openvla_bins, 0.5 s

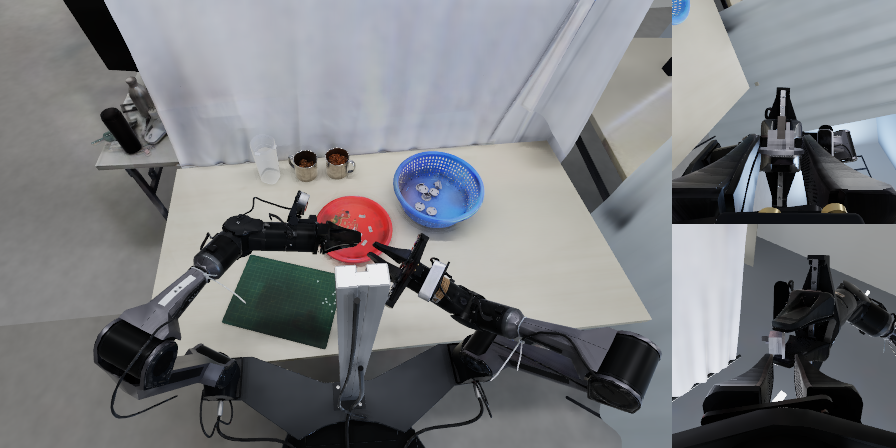R 82 55 702, -85 -53 -2, -50 82 -27, 18. L 33 29 704, 99 4 16, 16 -23 -96, 33. Camera 972, 0 -53 -85

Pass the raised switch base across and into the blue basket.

121 123 126 132 126 124 48 128 128 129 128 128 128 0
